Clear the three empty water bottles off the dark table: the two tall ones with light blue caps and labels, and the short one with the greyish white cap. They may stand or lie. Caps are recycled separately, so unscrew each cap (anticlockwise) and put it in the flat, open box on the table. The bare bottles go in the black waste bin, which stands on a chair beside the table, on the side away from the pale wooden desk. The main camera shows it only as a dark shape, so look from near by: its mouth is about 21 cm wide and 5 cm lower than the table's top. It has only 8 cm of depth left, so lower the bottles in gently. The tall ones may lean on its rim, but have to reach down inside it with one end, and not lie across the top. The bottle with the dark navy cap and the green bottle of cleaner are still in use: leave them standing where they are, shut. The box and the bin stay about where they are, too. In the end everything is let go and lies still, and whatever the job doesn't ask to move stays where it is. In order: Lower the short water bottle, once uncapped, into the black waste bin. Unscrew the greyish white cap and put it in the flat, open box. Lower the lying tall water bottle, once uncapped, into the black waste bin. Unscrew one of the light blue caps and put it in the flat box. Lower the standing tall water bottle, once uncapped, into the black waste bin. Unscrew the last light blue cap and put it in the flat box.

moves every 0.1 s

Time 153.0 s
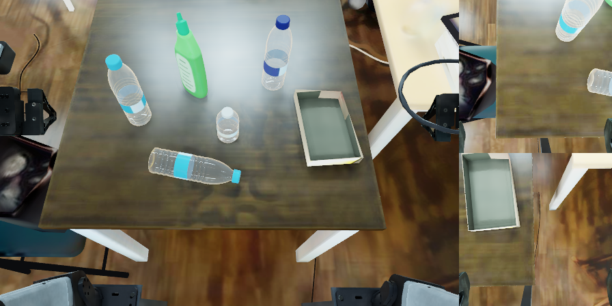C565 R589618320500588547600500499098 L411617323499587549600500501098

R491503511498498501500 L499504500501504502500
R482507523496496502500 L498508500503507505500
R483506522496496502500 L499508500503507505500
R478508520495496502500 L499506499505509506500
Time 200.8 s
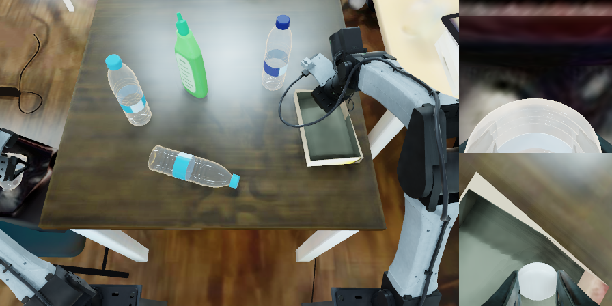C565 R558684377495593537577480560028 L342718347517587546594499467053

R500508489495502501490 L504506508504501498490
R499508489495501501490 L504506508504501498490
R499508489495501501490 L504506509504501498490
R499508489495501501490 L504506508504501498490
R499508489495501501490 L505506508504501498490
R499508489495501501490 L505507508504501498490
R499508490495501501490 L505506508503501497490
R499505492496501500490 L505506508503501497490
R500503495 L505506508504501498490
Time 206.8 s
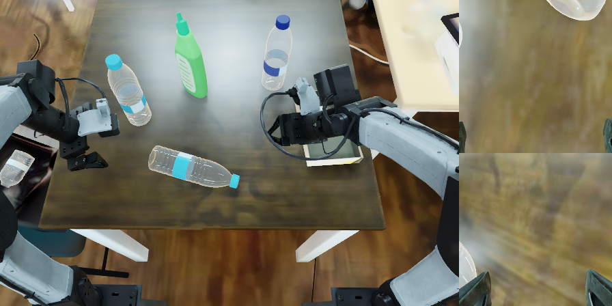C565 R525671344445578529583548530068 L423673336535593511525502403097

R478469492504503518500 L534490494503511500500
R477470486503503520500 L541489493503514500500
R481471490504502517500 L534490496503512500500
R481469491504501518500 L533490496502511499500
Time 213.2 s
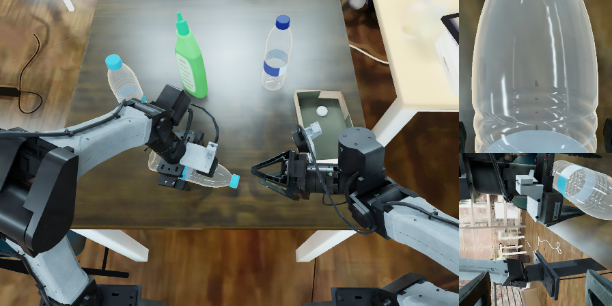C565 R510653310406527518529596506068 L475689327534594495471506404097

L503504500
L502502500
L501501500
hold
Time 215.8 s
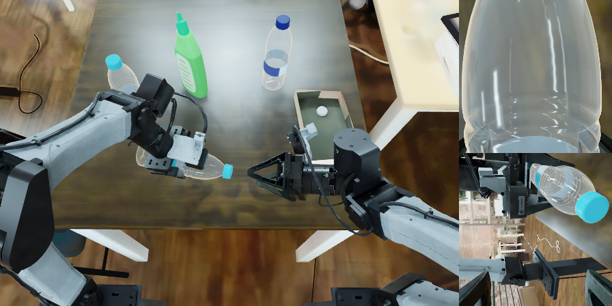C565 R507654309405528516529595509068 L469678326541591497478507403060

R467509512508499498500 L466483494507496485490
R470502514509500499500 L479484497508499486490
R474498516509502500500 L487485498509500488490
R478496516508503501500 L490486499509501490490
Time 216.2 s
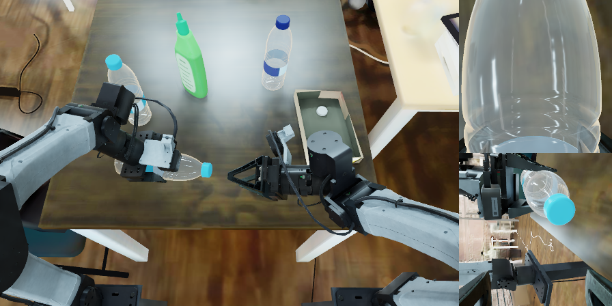C565 R498657310406529515531594515068 L460677323551586502486511402060

R480499515506503501500 L491487498509500491490
R483500513504502501500 L491486500508500492490
R488499512503502501500 L495487501508501494490
R489497511503502501500 L496488501507501495490
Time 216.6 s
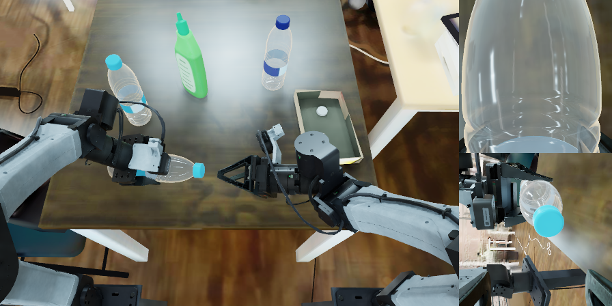C565 R494658312406529516532593518068 L456676322556583507488516402060

R489498510 L496489500507501495490
R488499509 L495489500506500495490
R488501509 L494489500506500495490
R488501509 L495489500507500496490
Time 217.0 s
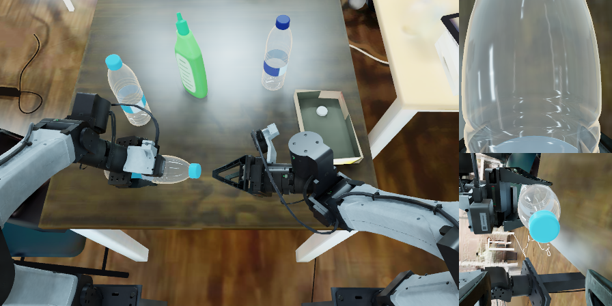C565 R491658312406529516531593520068 L454675321558581509491518402060

R491500508 L497490500506501497490
R494499508 L499490501506501497490
R496498508 L500490503505502498490
R496498507 L500491503504501498490
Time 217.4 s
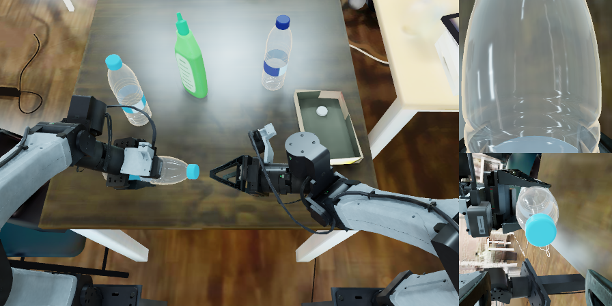C565 R490659312406528516531593520068 L454675321559580510491519402060

R496499507 L500491503504501498490
R496499507 L500491503504501498490
R496499507 L499491503504501499490
R496499507 L499492503504501499490
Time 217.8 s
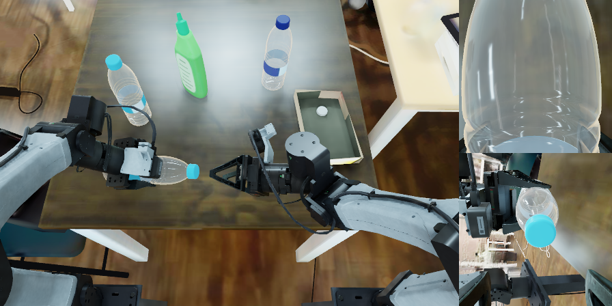C565 R490658313406528517531593521068 L454675321560580510491519402060

R496499506 L499492503504501499490
R497499505 L499492503504501499490
R498499504 L499492503504501499490
R498500504 L500491503504501499490
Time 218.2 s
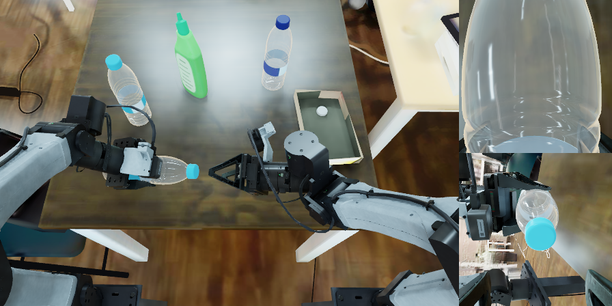C565 R489658313406528517531593521068 L454674321560579511491520402060

R498500504 L500492502504501499490
R498500504 L501493502503501499490
R498500504 L500495502
R498500503 L500496502
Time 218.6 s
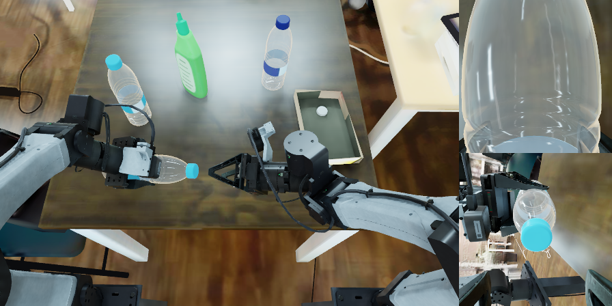C565 R489658313406528517531593520068 L454674321560579512490522403060

R499499503 L500496501
R499499502 L501496501
L501496501
L500496501
L500496501
L501496501
L501496501
L501496501
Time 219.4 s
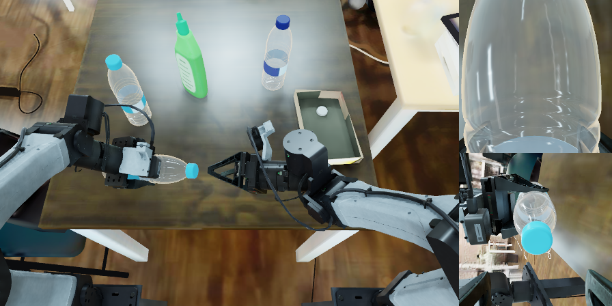C565 R489658314406528517531593519068 L454673321560579512490522403060

L500496501
L501496501
R494502502502499500500 L500498501500500500490
R488504503503499501500 L499501501
R481505505504498501500
R479505505505498501500
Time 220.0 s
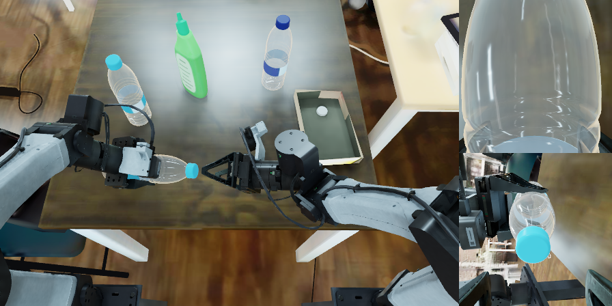C565 R485660315405528516531593520068 L454673321560579512490522403060

R485500504505499501500
R487499504505500501500
R488500503504500501500
R488502504
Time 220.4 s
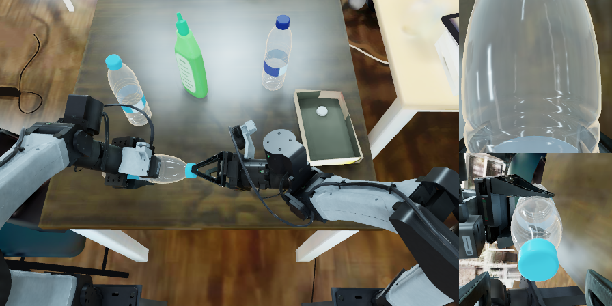C565 R480661316405526516530593523068 L454673321560579512490522403060

R490503503
R491502503
R491501502
R493502502
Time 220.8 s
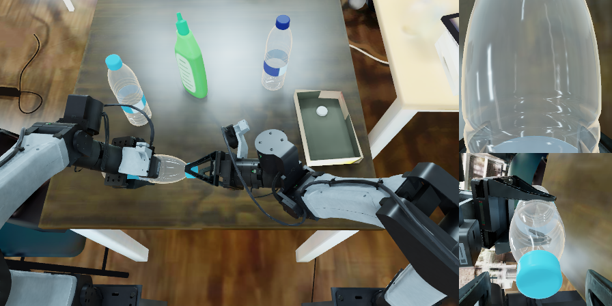C565 R476661317405526516529592525068 L454673321560579512490522403060

R494503502
R494503502
R495502501
R497501500
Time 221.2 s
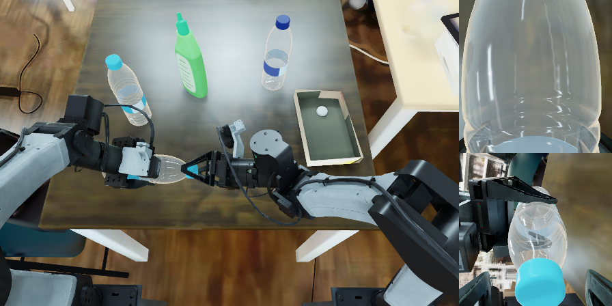C565 R475662317405526516529592525068 L454674321560579512490522403060

hold
hold
hold
R500501500500500500492
R501501500500500500492
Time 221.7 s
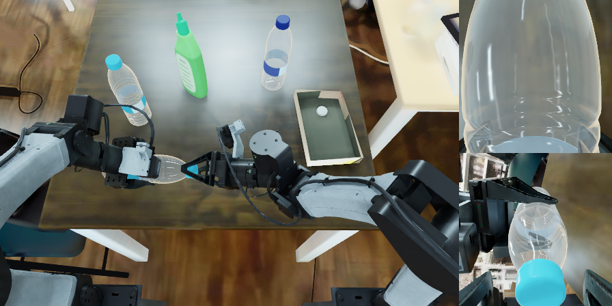C565 R475662317405526517529592525063 L454674321560579512490522403060

R501501500512497497484
R501501500525494495484
R501501500545488491484
R501501500560484489484
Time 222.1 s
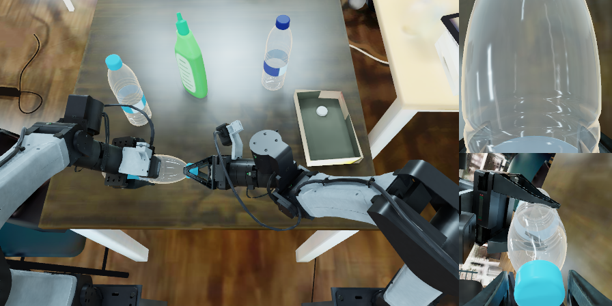C565 R474662317405526517531582548039 L454674321560579512490522403060

R501501499570481487484
R501501499574480486484
R501500499578479485484
R501501499580479485484
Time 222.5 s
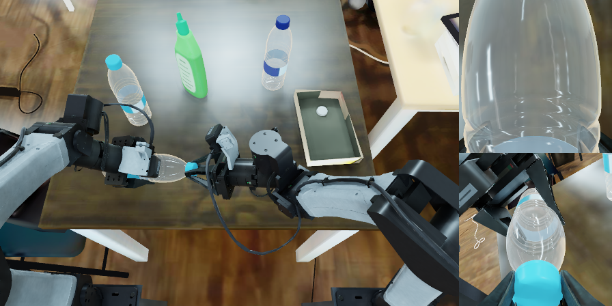C565 R474661317405526517524529592032 L454674322560579513490523403060

R502501499580479485492
R502501499579479485492
R502501499579479485492 L501500498
R502501499579479485490 L501500498
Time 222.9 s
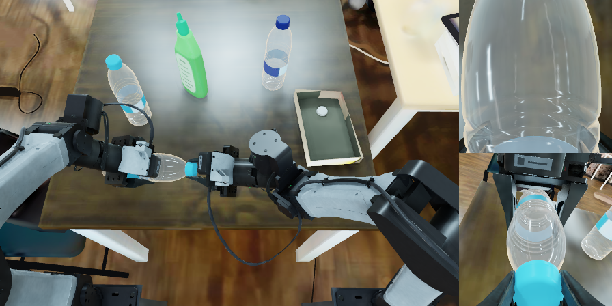C565 R474661317405526516503456590032 L453673322560579513491523403060

R507500498558485489490 L500500498
R512499497536490493490 L501500498
R517497496519494496490 L503500497
R519496494510496497490 L503499497
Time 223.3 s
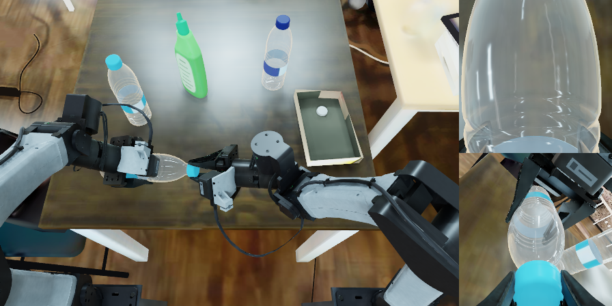C565 R475662316405527517491426566031 L453674322560579513491522403060

R520494494505498498490 L503499498
R517495494 L503499498
R515497493 L503499499
R515499492 L503499499
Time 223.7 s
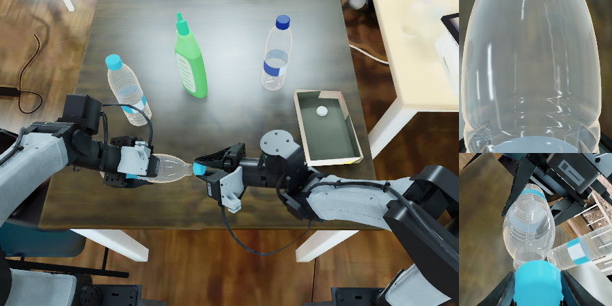C565 R479660316405526518491423563031 L453674322560579512491522403060

R515500491498497499490 L503499500
R516499491498497499490 L502499500
R514498491498497499490 L502499500
R511499491499497499490 L502499500
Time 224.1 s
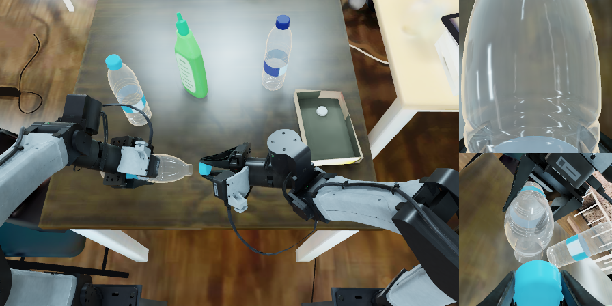C565 R482659316405526518491423563031 L453674321560579512491521403060

R508500491499497499490 L502499500
R507502491498497499490 L502499500
R507502492498497499490 L502499500
R507501492498498499490 L502499500
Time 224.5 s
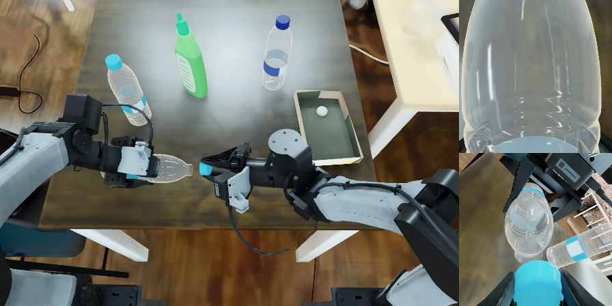C565 R482659316405526518491423563031 L453674321560579512491521403060

R507502492498498499490
R507502492498498499490
R507501493
R506500493
R506500493
R506500493
R506500493
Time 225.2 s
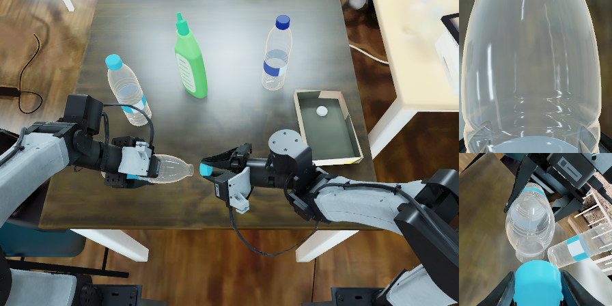C565 R482659315405526518491423563031 L453674321560579512491521403060

R506500493
R506500494
R504501496
R502502498
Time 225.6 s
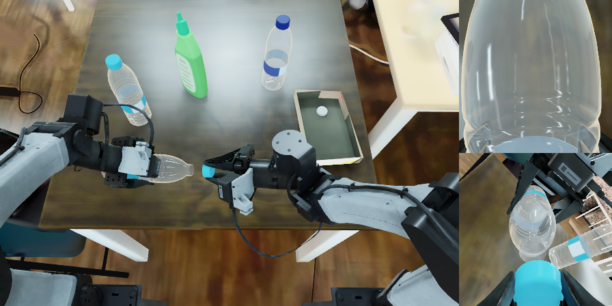C565 R483659314405526516490424564031 L453674321560579512491522403060

R501503498
R501502498
R501502499
R501502499
R501502499
R501502499
R501502499
R501502499
R501502499
R506505509499503496490 L488499510497494499490
R511508519498506494490 L477498519495490498490
